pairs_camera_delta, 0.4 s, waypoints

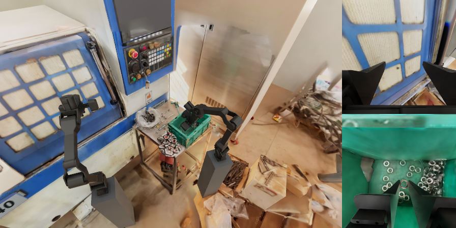R 131 88 1265, -25 49 84, 69 -52 51, 15. L -517 -65 944, -26 -44 86, 96 -20 18, 86. Camera 1047, 0 -70 -72

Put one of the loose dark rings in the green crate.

R: position x=+0 y=+30 z=+31 rotation rx=+0.5 ry=+0.0 rz=-0.1 grip=-12 | L: position x=+0 y=+0 z=+0
